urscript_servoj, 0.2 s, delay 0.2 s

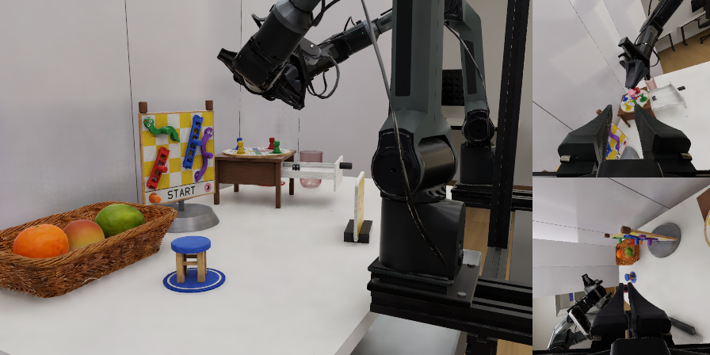R joints 9 98 -70 75 53 -23, 390 -64 283, 30 86 -41, 3 -44 -90, 6. L joints -16 95 -46 59 -54 -9, 357 43 296, 49 -86 -10, -78 -39 -50, 35. Camera -123 877 282, 48 -86 -18, -87 -49 0
servoj([0.1636, 1.7185, -1.2194, 1.3167, 0.9269, -0.4098]) # right
rq_move(240) # right
servoj([-0.2721, 1.6570, -0.8026, 1.0323, -0.9486, -0.1559]) # left
rq_move(166) # left

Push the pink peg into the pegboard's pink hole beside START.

servoj([0.2102, 1.7432, -1.2306, 1.4381, 0.8855, -0.3239]) # right
rq_move(255) # right
servoj([-0.2619, 1.6604, -0.8154, 1.0449, -0.9498, -0.1587]) # left
rq_move(165) # left
